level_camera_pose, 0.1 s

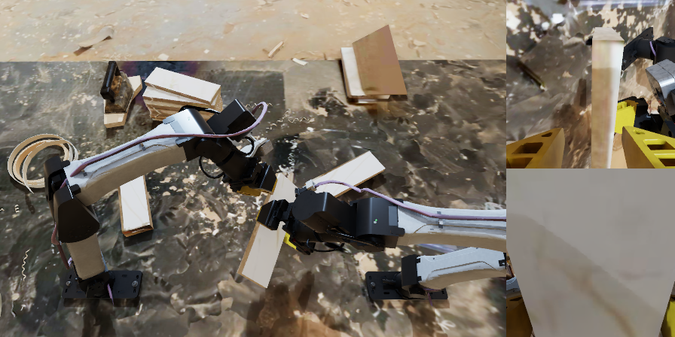R 38 662 244, -68 69 25, 65 72 -25, 79. L 17 629 323, 61 75 -24, 71 -66 -25, 40. Camera 859, -1 85 52, 100 1 0
R510666311432569525565572475079 L504657331561575476571434475040

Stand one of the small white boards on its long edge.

R510666311432569525565572475066 L509660330562575477570433475040
